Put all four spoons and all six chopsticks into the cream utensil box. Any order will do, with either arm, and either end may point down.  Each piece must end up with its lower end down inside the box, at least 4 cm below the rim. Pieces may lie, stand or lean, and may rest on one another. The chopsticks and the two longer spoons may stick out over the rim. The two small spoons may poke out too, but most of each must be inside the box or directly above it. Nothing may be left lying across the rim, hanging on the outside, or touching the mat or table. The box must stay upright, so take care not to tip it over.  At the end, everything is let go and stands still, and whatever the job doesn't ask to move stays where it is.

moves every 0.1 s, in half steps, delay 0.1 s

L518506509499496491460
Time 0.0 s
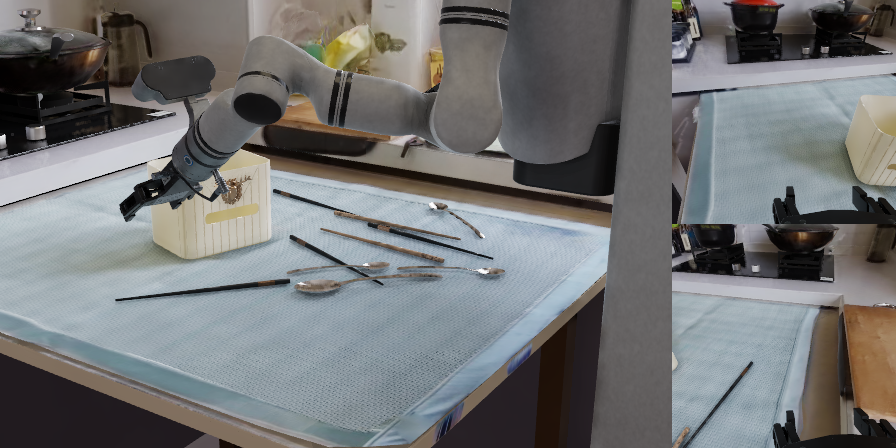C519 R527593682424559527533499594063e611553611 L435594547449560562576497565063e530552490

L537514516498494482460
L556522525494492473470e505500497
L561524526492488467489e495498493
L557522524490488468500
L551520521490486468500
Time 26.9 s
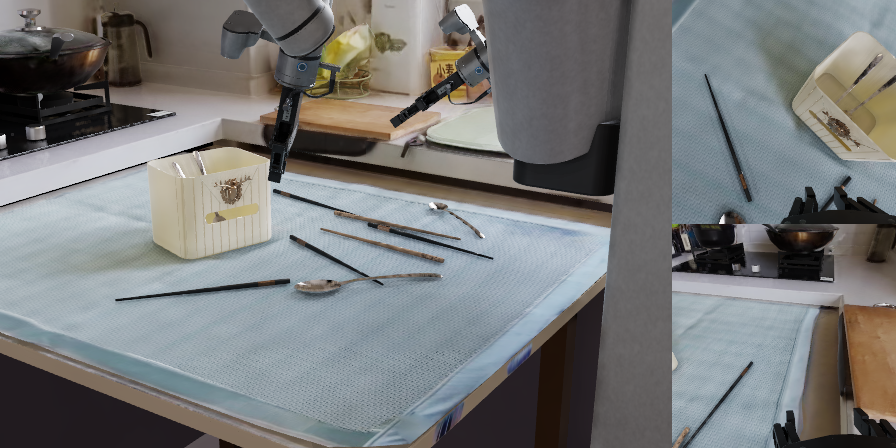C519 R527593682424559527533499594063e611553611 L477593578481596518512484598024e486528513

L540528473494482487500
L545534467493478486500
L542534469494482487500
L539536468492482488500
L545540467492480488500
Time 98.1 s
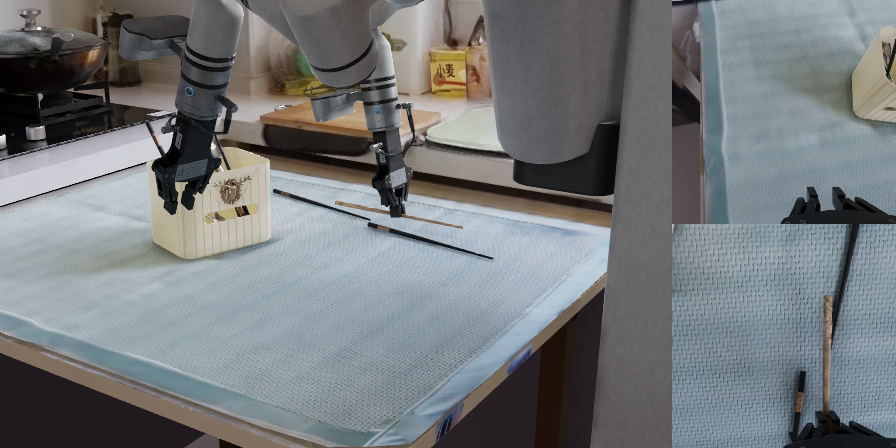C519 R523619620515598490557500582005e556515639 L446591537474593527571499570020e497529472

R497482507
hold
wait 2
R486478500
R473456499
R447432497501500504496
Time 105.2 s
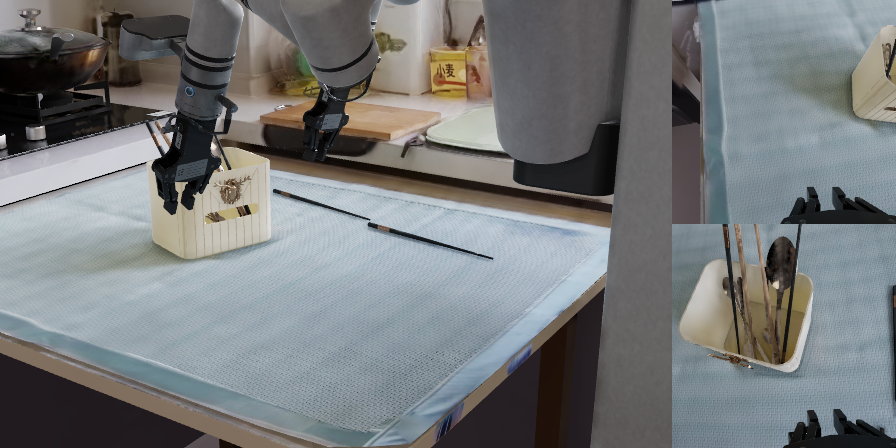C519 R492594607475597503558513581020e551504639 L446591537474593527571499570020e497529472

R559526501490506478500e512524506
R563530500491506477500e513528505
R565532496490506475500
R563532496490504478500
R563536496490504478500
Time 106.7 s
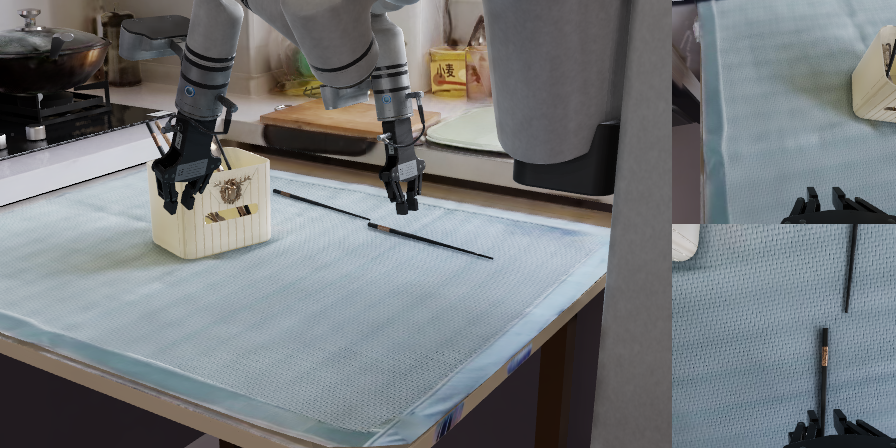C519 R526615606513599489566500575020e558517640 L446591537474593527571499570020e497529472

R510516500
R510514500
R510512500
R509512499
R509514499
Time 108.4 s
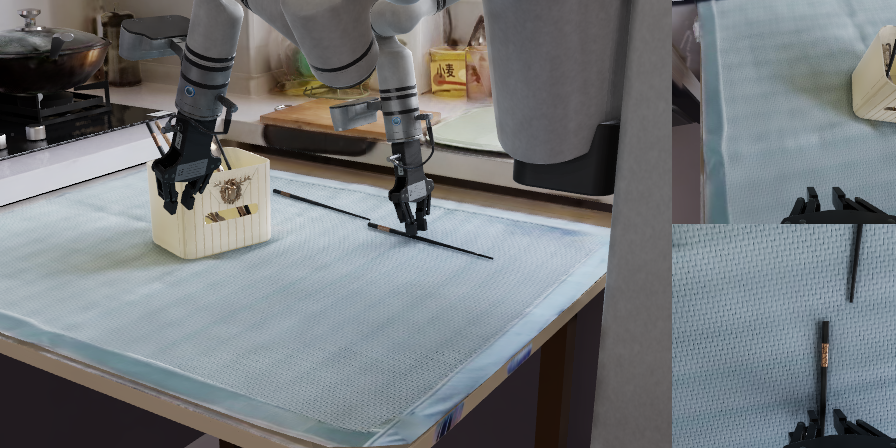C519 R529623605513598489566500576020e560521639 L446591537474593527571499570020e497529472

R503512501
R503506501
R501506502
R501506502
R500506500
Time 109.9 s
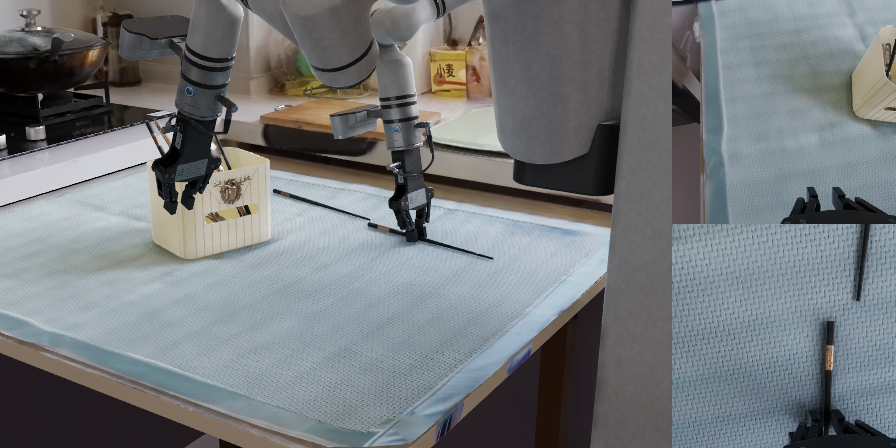C519 R529626605513598488566500575014e560523638 L446591537474593527571499570020e497529472

R501504502500500500489
R501504502500500500495
hold
R500488500
R500474500
R499448503
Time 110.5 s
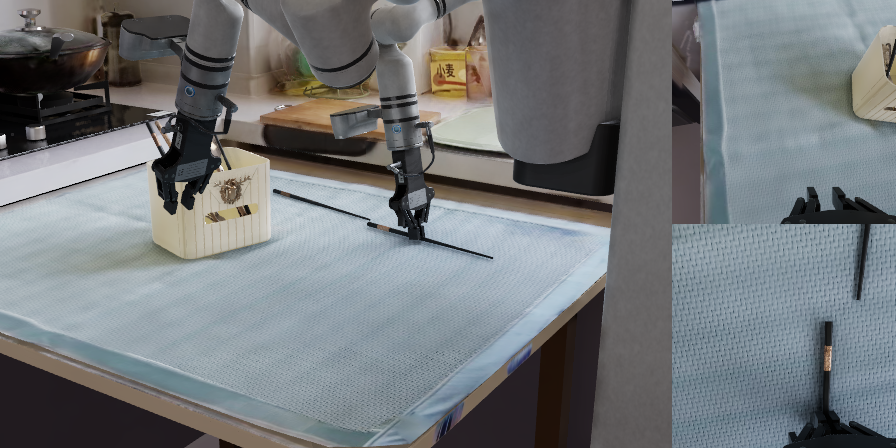C519 R529625605513598488566500576005e560522639 L446591537474593527571499570020e497529472

R498430504
R499454506
R499484506
R502498503
hold
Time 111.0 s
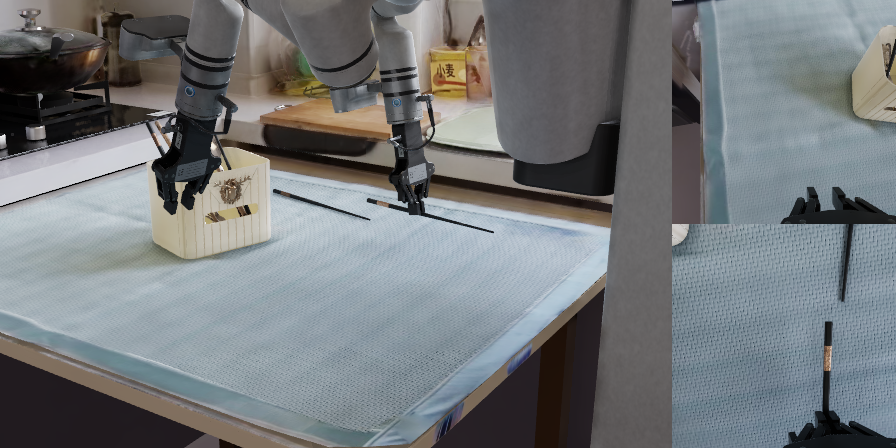C519 R529615605513598488566500576005e560517642 L446591537474593527571499570020e497529472

hold
R482482502502500503496
R465464505505500507496
R435440508510500515496
R423426512515500519496
R415422515518498522496
R419424519518500522496
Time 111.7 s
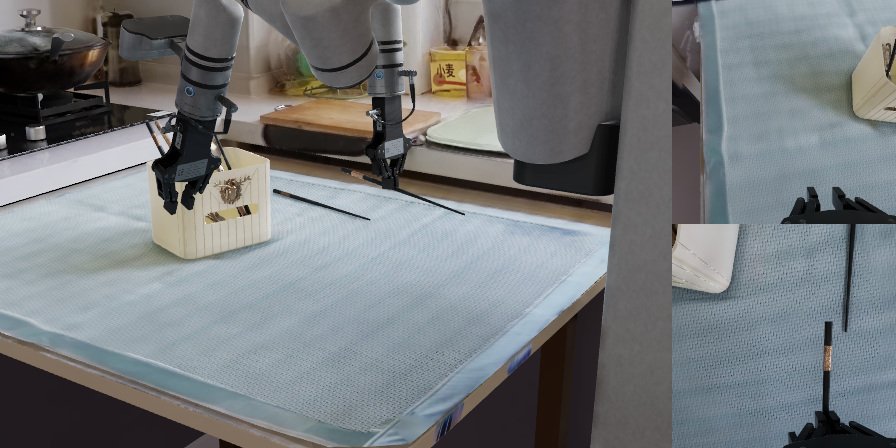C519 R514601607501600498566501575005e555508640 L446591537474593527571499570020e497529472

R417424523517500525496
R414424527519500528496
R414426530521500527496e483468485
R415426532521500527496e483474482
R417430531522500529496
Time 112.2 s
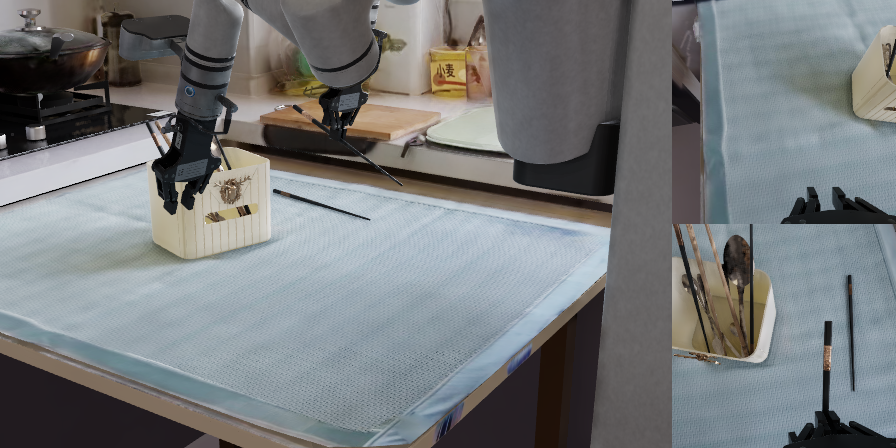C519 R495585613481597513566503575005e550499638 L446591537474593527571499570020e497529472

R418430532522500529496
R414430537522500529496
R413432540520500530496
R413436540519500528496
R412440541520502525496
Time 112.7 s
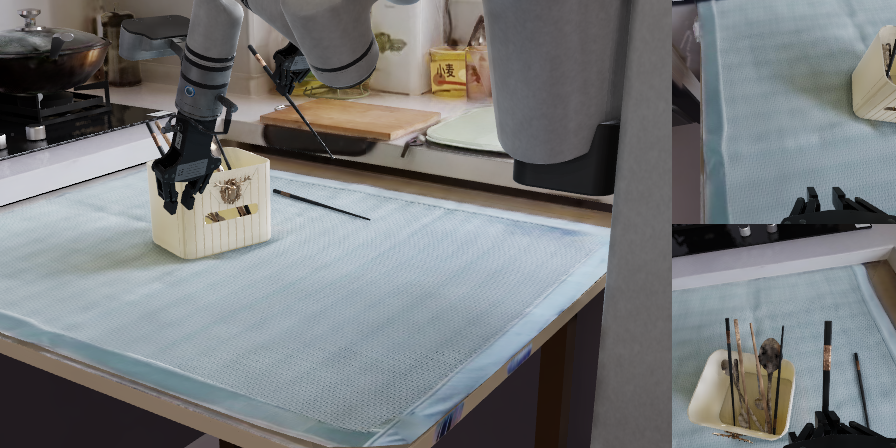C519 R472566623456584531565506575005e546493633 L446591537474593527571499570020e497529472

R422450534518500522496
R434464524512498518496e490510482
R439470528511500516496e490514482
R436482527510500515496
R432492525511500512496
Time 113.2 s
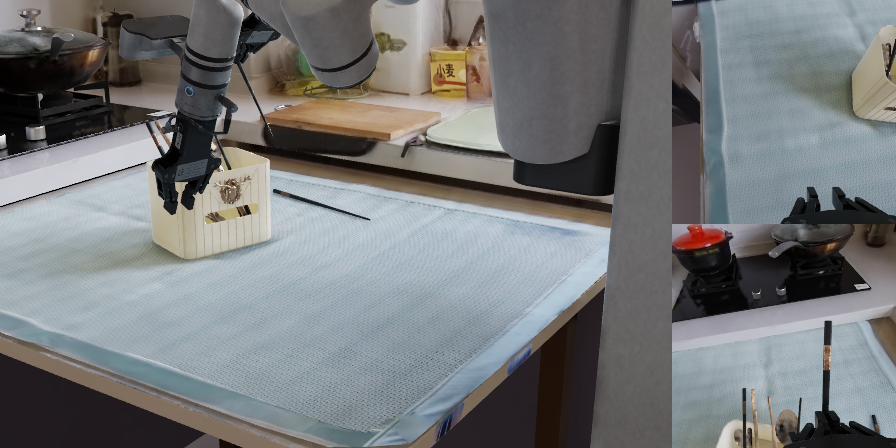C519 R456557631444572541565508575005e544493629 L446591537474593527571499570020e497529472

R451498514507500510496
R472526498506498508496
R477552491507498510496
R495572482505498504496
R510572472
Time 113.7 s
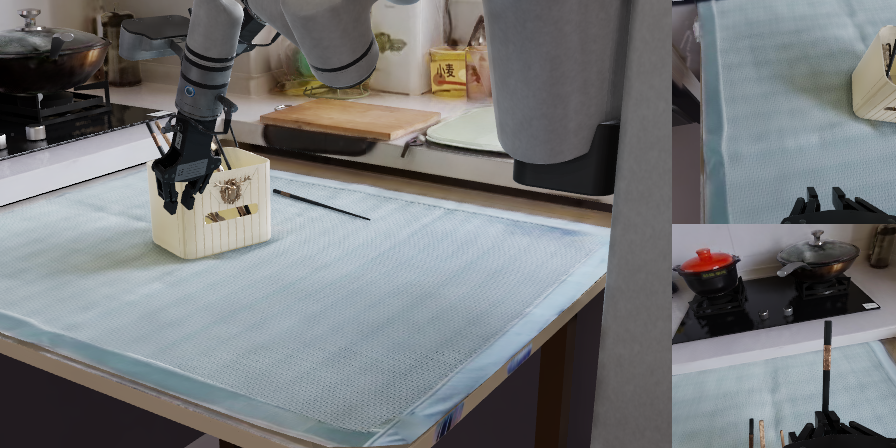C519 R446563633438564545565509576005e542498623 L446591537474593527571499570020e497529472

R516570470
R520566472
R521560471e506546484
R519550475e507540485
R517542479
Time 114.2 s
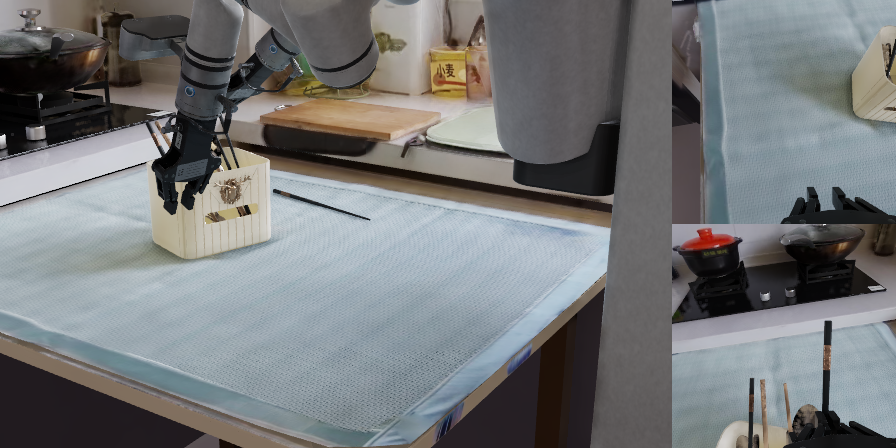C519 R450580626438564545564509576005e543509618 L446591537474593527571499570020e497529472

R511526488
R509522492
R508520494
R509520492
R506516491
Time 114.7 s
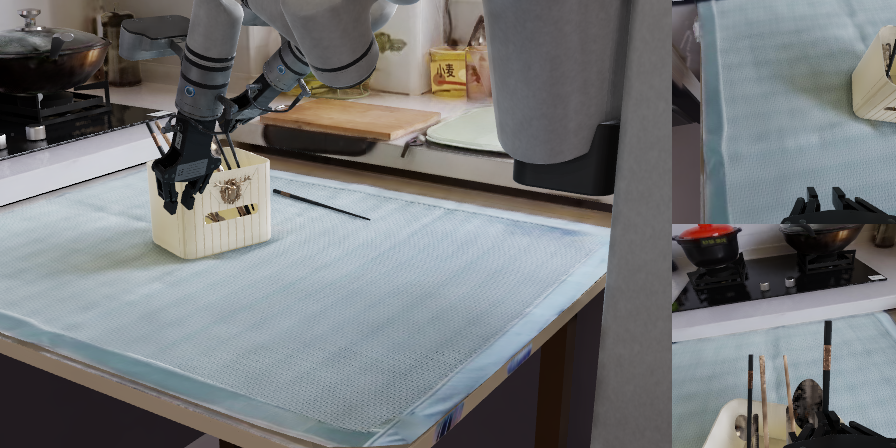C519 R453585623438564545564508576005e543513616 L446591537474593527571499570020e497529472

R507514493
R507514493e497496492
R505514494e496494491
R503508493
R501502497501500502516
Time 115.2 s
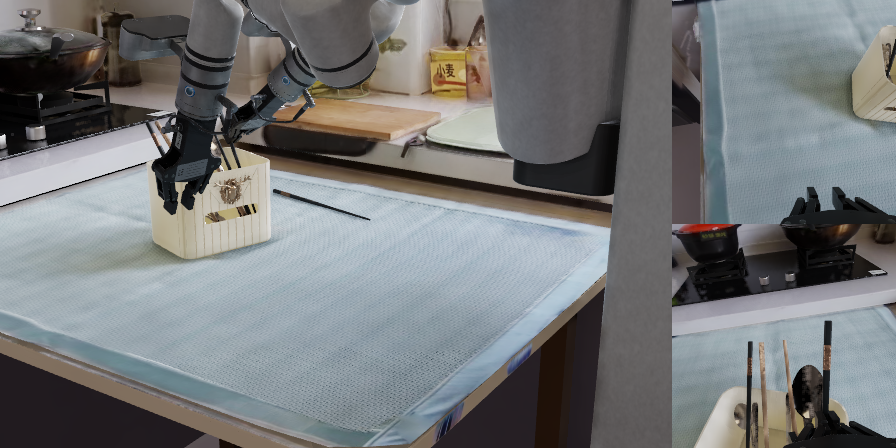C519 R454588622438564545564508576005e543513615 L446591537474593527571499570020e497529472

R501500497501500502516
R502500499500500500513
hold
hold
hold
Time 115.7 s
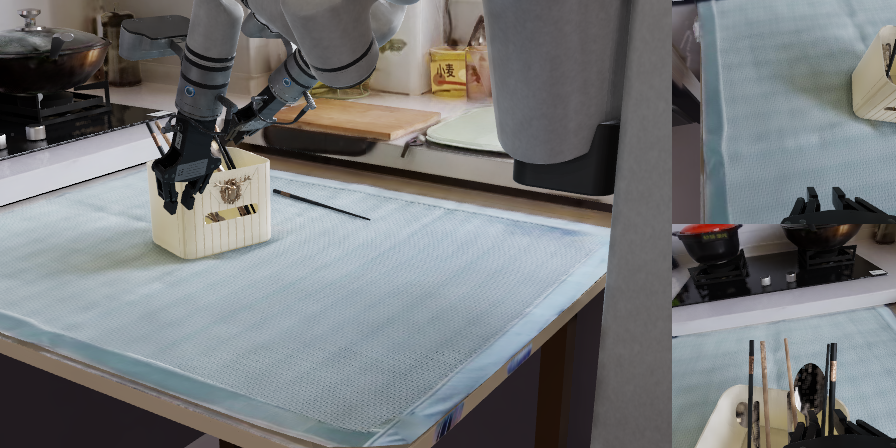C519 R454588621437564545564509576020e543513615 L446591537474593527571499570020e497529472

hold
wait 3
R511490505499500498500
R523482509498500497500
R538490534496502491500
R548504552494504487500
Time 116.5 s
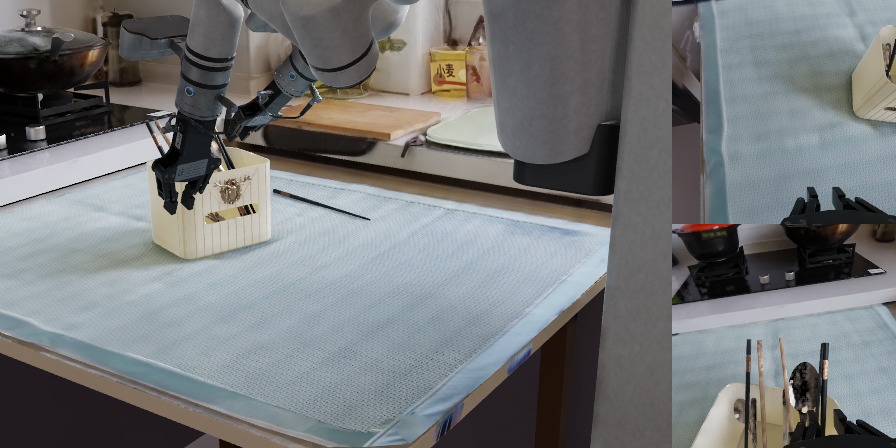C519 R459587622440567543563508577020e544511621 L446591537474593527571499570020e497529472

R545508554493506490500
R542514551493504490500
R543522553491504487500
R542526554491504487500
R540530550491504487500
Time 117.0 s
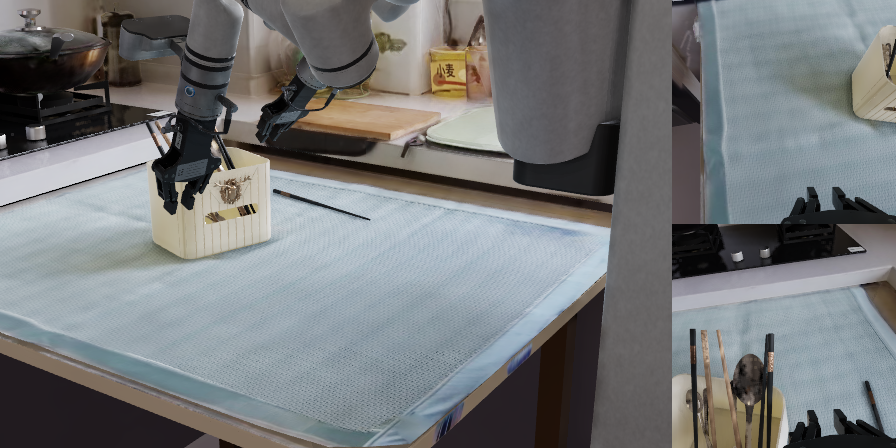C519 R469591634448575541566505575020e549509633 L446591537474593527571499570020e497529472

R538536549490504485500
R536534548490504485500
R533538545491504487500e525516522
R532544543491504487500e523522516
R536548541490506485500
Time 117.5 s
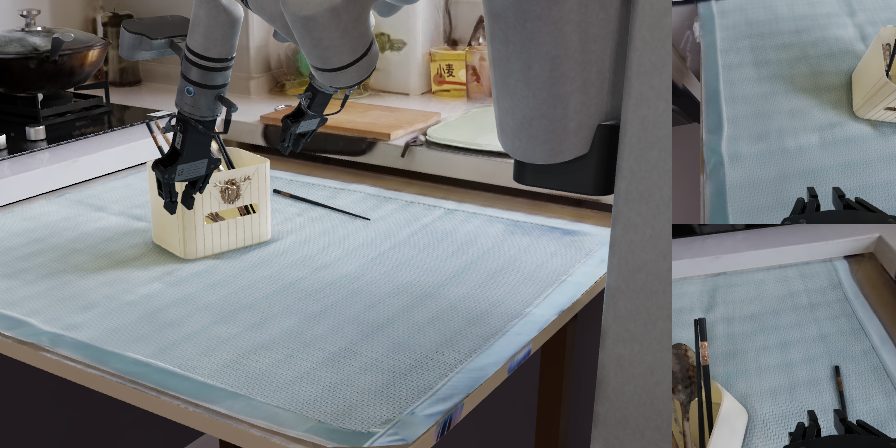C519 R478600646459584535568502573020e555510640 L446591537474593527571499570020e497529472

R529550531489504488500
R520548525493504493500
R517546518495504493500
R512538511495500493500
R509524506
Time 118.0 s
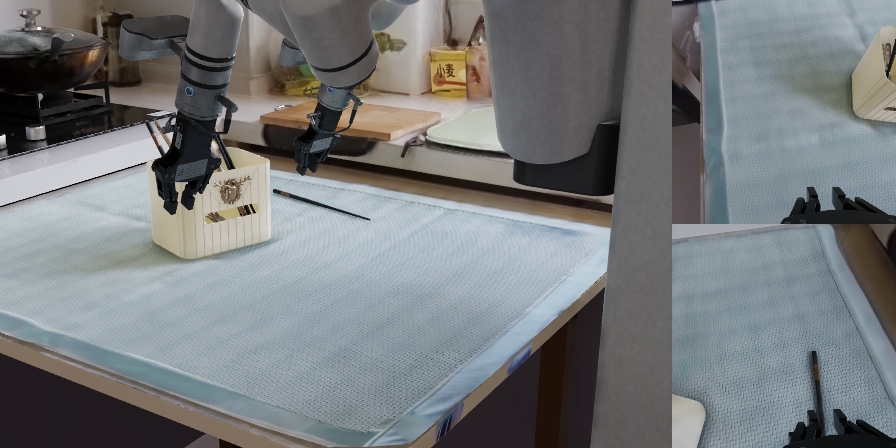C519 R485611654468589531570500571020e557515641 L446591537474593527571499570020e497529472

R504520502
R502522499
R503522501499500498500
R501518502
R499516498
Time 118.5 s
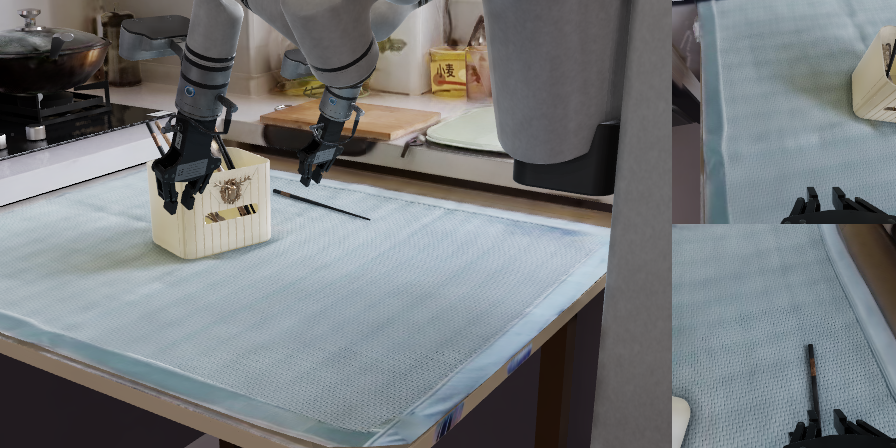C519 R486616656470590530571500571020e558517639 L446591537474593527571499570020e497529472

R499516496
R501516497
R503512501
R500508500
hold
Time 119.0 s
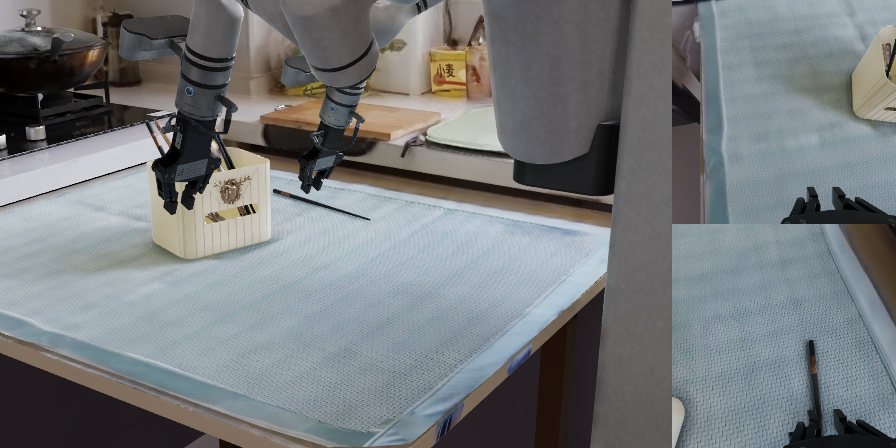C519 R486619656470591530571500571020e557519638 L446591537474593527571499570020e497529472

hold
hold
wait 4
R499504498
R499510498
R501514497
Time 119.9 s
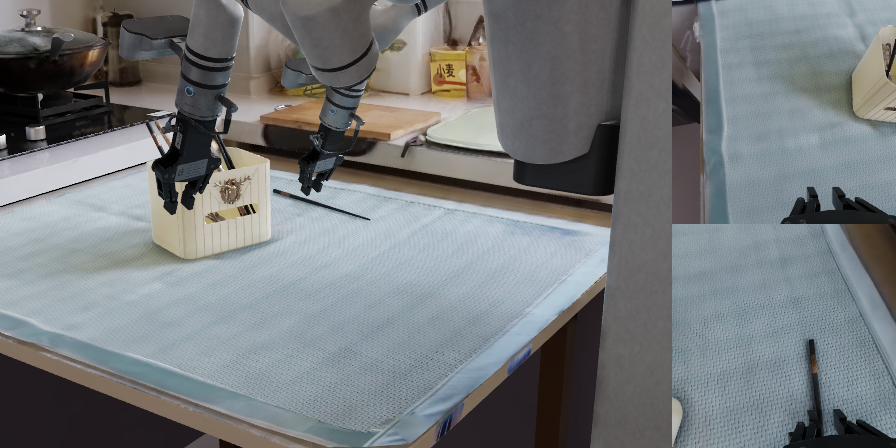C519 R486620656470590530571500571020e557520637 L446591537474593527571499570020e497529472

R502510499
R502510499
R501514502
R502516499
R502512496
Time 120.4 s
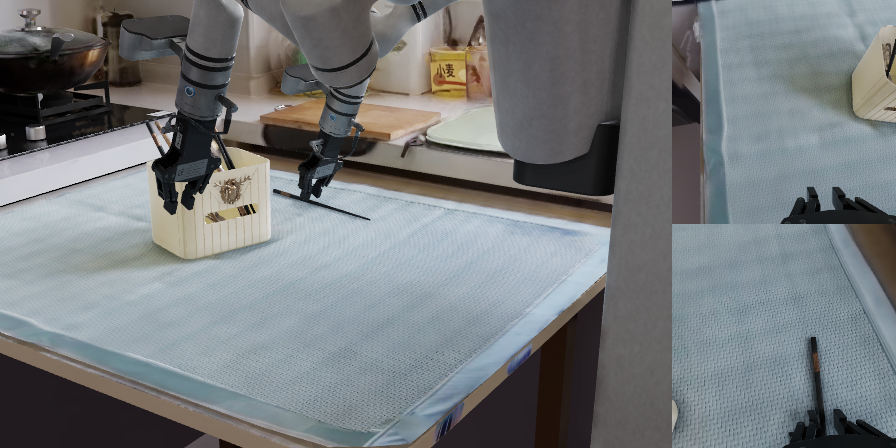C519 R486623656470590530570500571020e557521635 L446591537474593527571499570020e497529472

R502508496
R502506499
R502508499
R502508499
R501506497
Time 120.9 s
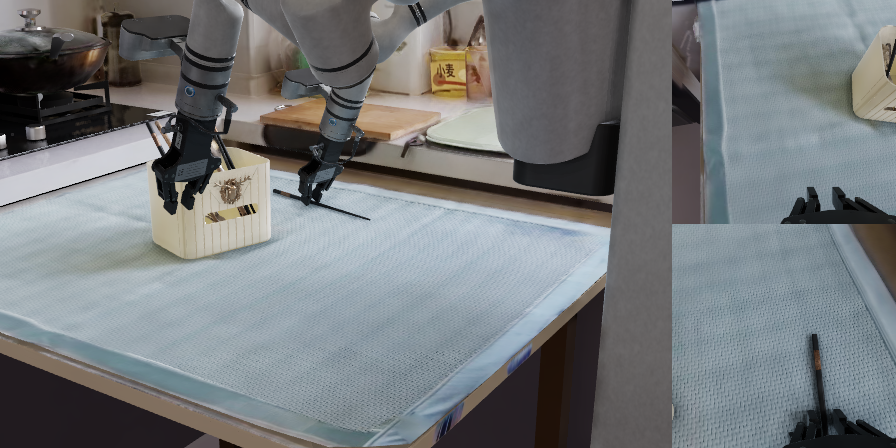C519 R486625655470590530570500571020e556522634 L446591537474593527571499570020e497529472

R501506497
R500500500
R500500500500500500500
hold
hold
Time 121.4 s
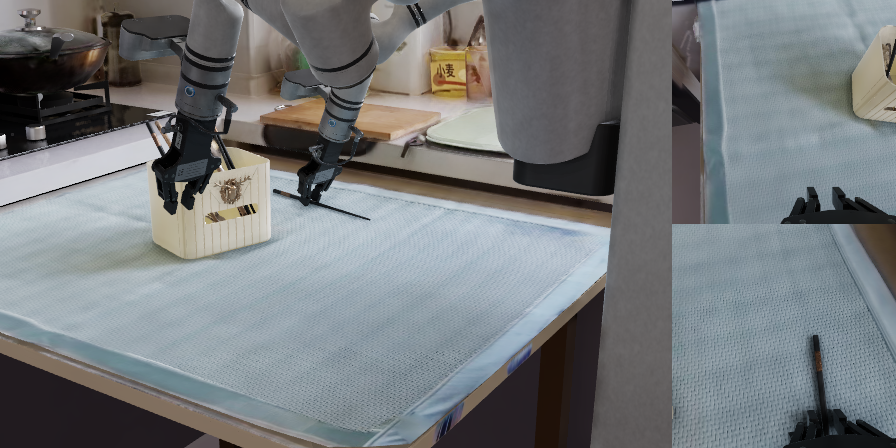C519 R485625656469590531570499571020e556523633 L446591537474593527571499570020e497529472

R502502499500500500490
R502506499500500500490
R502506499500500500483
R502506499500500500488
hold
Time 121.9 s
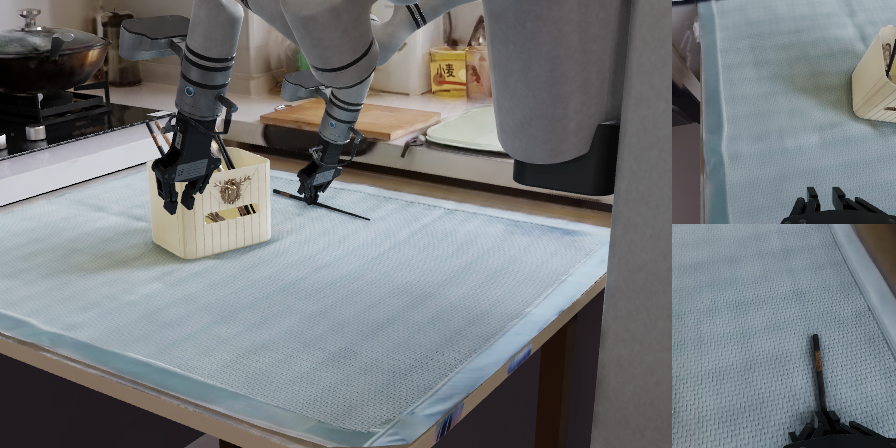C519 R485625656469590531570499572005e556523633 L446591537474593527571499570020e497529472

hold
R503488501
R502472499
R502448506
R501430512
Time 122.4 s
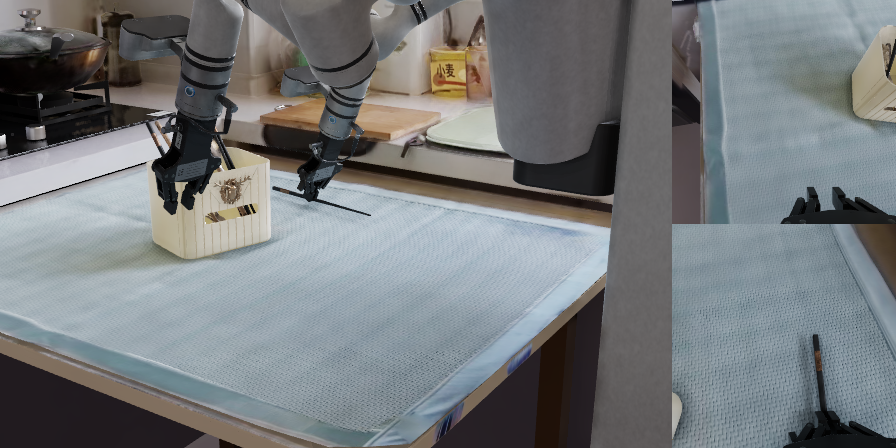C519 R486622654469590530570500572005e557521635 L446591537474593527571499570020e497529472

R498450511
R500480510
hold
hold
R501500504
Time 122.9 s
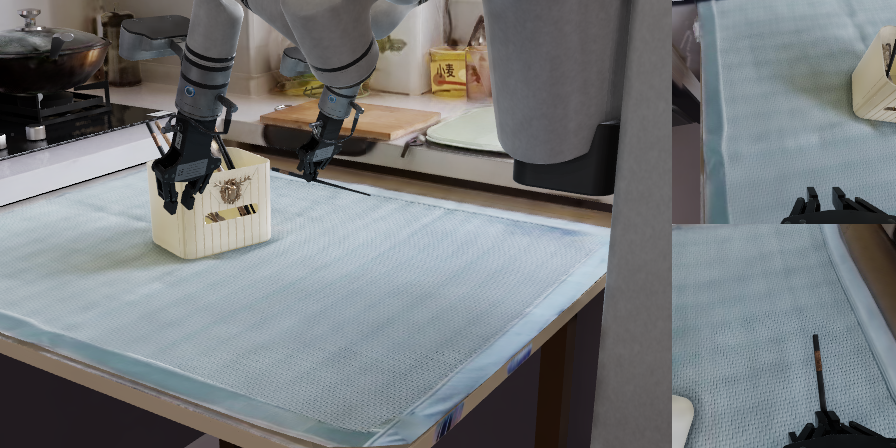C519 R485615655469590531569500572005e558517640 L446591537474593527571499570020e497529472

hold
hold
hold
hold
R485480486
R472462473
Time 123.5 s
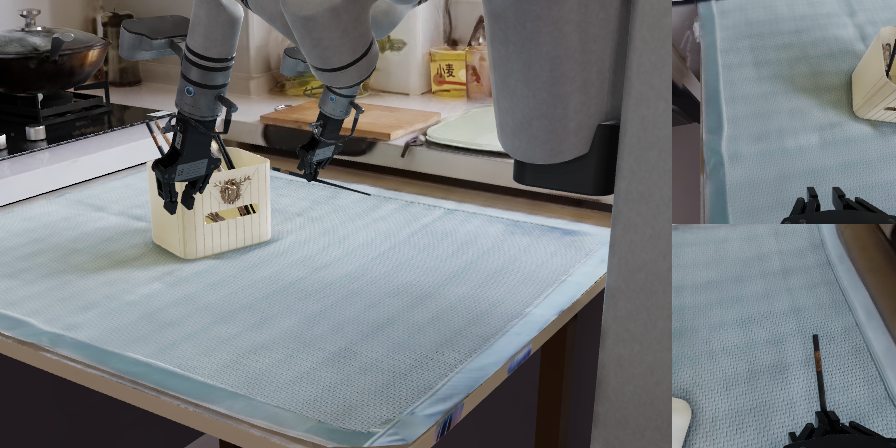C519 R485614656470590531570499571005e557516640 L446591537474593527571499570020e497529472

R449438457499494506496
R439426450498490508496
R430418448500482517496
R430418451500476522496
R432424457503474525496
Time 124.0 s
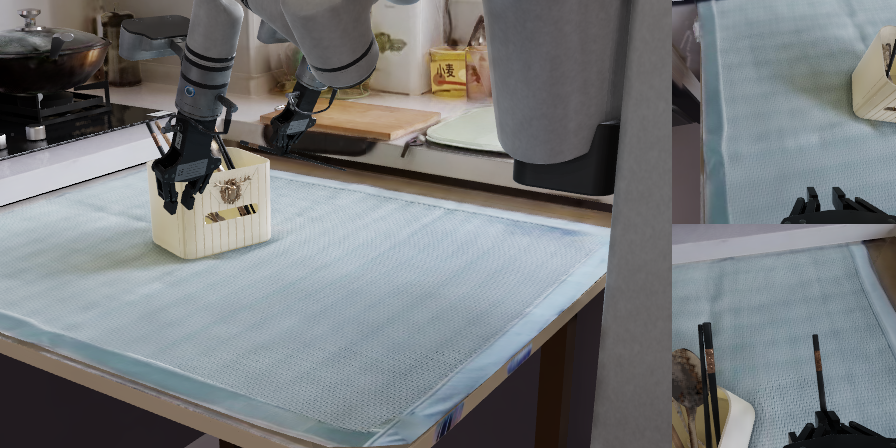C519 R470596642457587525561507579005e553509639 L446591537474593527571499570020e497529472

R428424459502472528496
R433432456502472528496e513502515
R436434459504474527496e513508513
R441444456504474527496
R439444450505474528496
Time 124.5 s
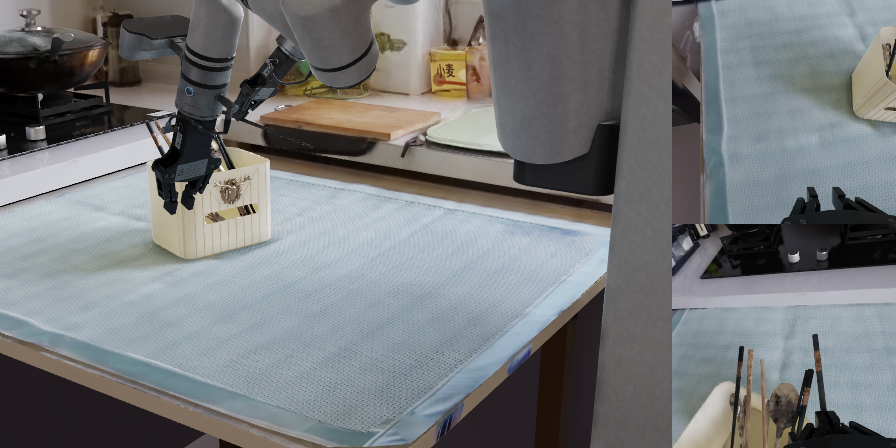C519 R453579630433573513536517592005e555508642 L446591537474593527571499570020e497529472

R443454456505478525496
R448462456504480524496
R458474461504484519496
R461484457504484519496
R455492449505484521496
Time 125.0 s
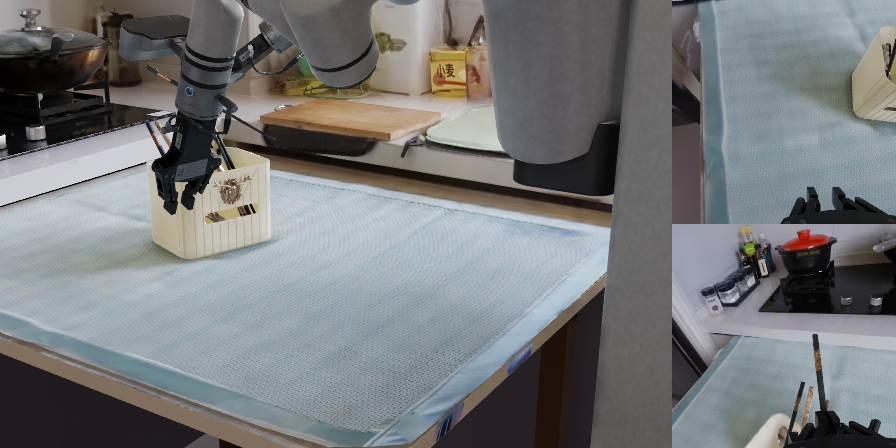C519 R440570620418557504516518597005e556512640 L446591537474593527571499570020e497529472

R465498453503488515496
R482526456503488515496
R489548459504486519496e526590460
R501552466504490512496e527580462
R512556472501492509496
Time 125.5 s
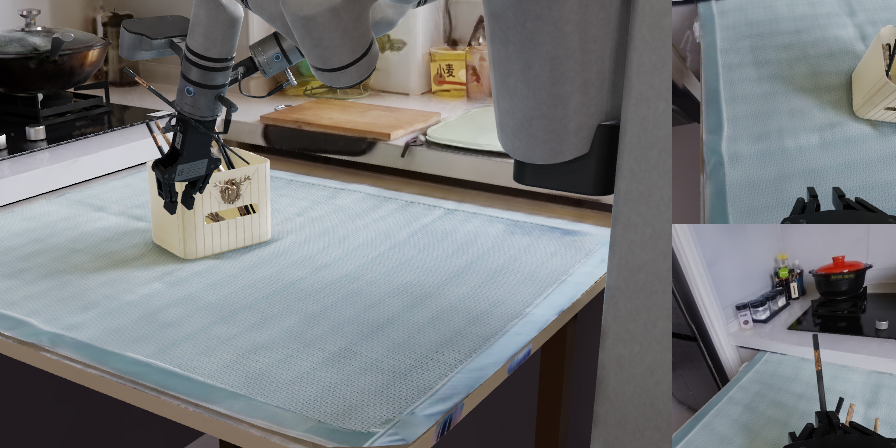C519 R434574612411545497504515599005e557524633 L446591537474593527571499570020e497529472

R514554481504490512496
R521566488500492510496
R519552482494496509496
R510528486499496506496
R506520488
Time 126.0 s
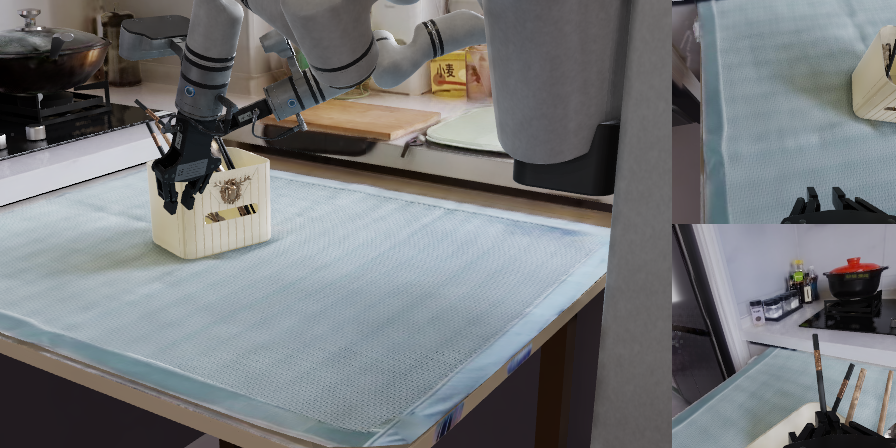C519 R438587608407536492496513599005e565539622 L446591537474593527571499570020e497529472

R507520495
R508522494
R508518497499500503496
R507514495
R507516495
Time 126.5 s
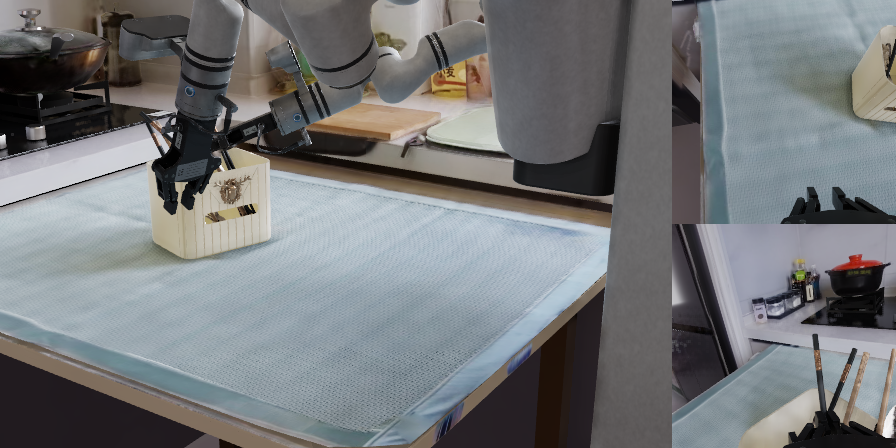C519 R439591608407535491495513599005e566541619 L446591537474593527571499570020e497529472

R505512497
R505512497
R503508498
R501504497500498500516e497496507
R499498498500498500516e497494509
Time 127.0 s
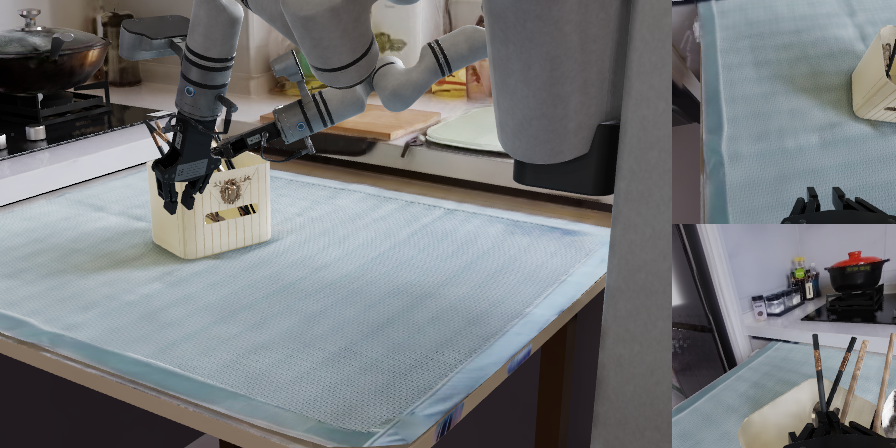C519 R440594607407535491495513599007e567542618 L446591537474593527571499570020e497529472

R499496503500500500513
hold
hold
hold
hold
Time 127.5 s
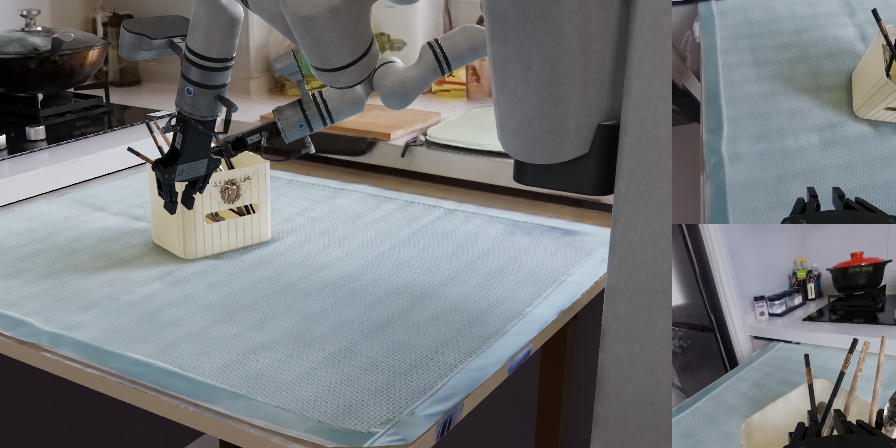C519 R440594607407535490495513599020e567541620 L446591537474593527571499570020e497529472

hold
R513484501502498496500
R526468502503496493500
R544452511507492485500
R561448521513488477500
R566442525516484477500
R565446528517484476500e510428588
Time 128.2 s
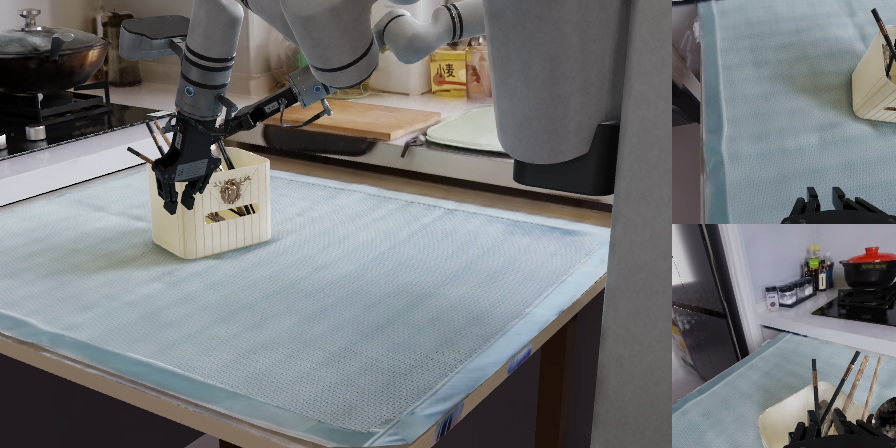C519 R450582606412546485487508599020e573536635 L446591537474593527571499570020e497529472

R567448527516484477525e511422575
R572448523510484476525
R551468525509488484516
R525484519505496494500
R517498508502498496500
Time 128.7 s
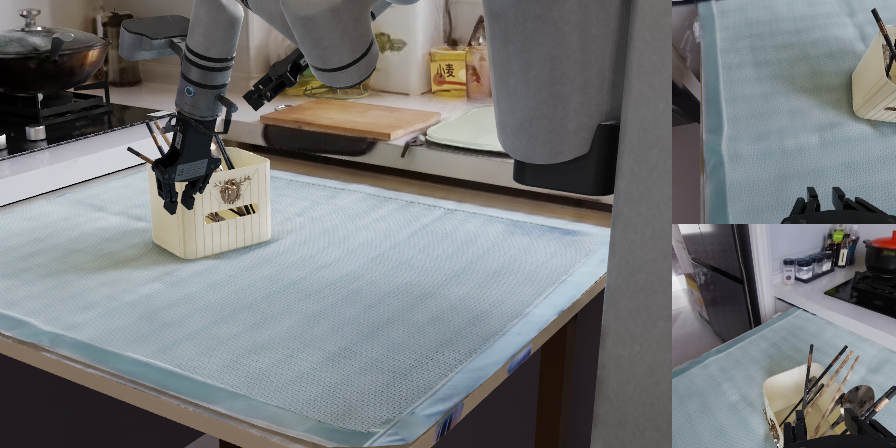C519 R465571612424561480475501597044e575517653 L446591537474593527571499570020e497529472

R515498504502498496500
R515498507
R515498504501498497500
R515498504501498497500
R508500504
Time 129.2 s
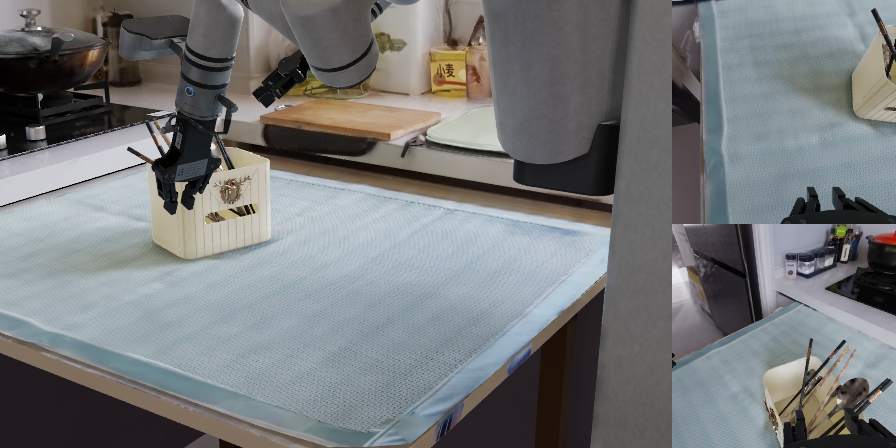C519 R468570613425563480474500597044e577515655 L446591537474593527571499570020e497529472

hold
hold
hold
hold
hold
hold
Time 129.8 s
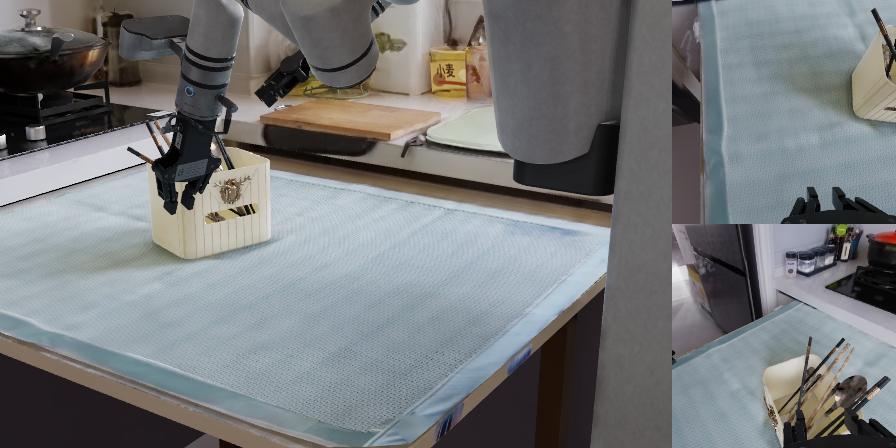C519 R469570613426564480474500596044e577514656 L446591537474593527571499570020e497529472

hold
hold
hold
hold
hold
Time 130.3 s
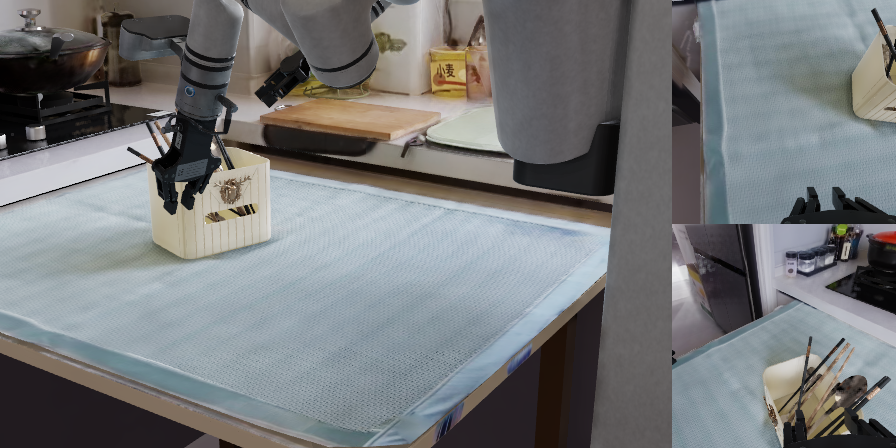C519 R469570613426564479474500596044e577514656 L446591537474593527571499570020e497529472

hold
hold
hold
hold
hold
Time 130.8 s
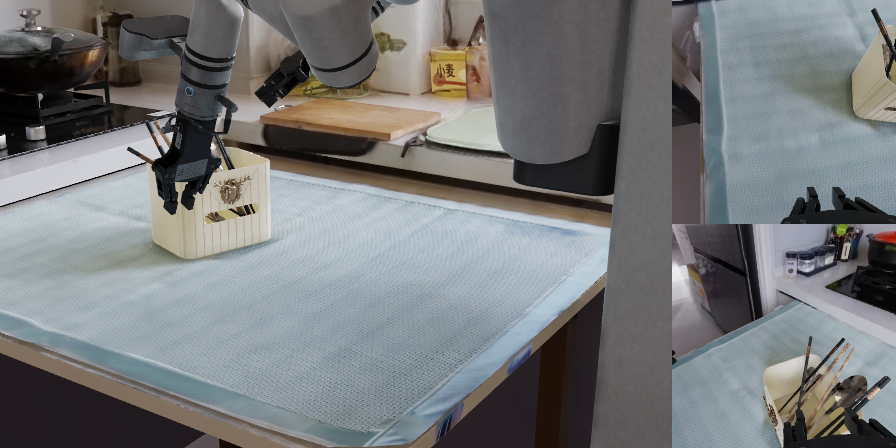C519 R469570613426564480474500596044e577514656 L446591537474593527571499570020e497529472

done
